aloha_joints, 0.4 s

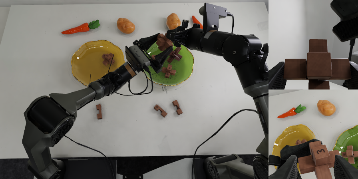R joints 12 81 -83 25 49 2, 378 -133 343, 62 47 -62, 22 -87 -44, 39. L joints -39 114 -66 20 -63 -23, 388 -104 283, 53 -81 27, -85 -51 12, 61. Camera 0 0 850, 37 -1 -93, -2 -100 0
[-0.683, 1.998, -1.147, 0.351, -1.099, -0.401, 0.61, 0.217, 1.419, -1.440, 0.440, 0.860, 0.043, 0.39]

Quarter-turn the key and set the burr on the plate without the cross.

[-0.678, 2.001, -1.153, 0.356, -1.116, -0.408, 0.49, 0.217, 1.419, -1.440, 0.440, 0.860, 0.043, 0.39]
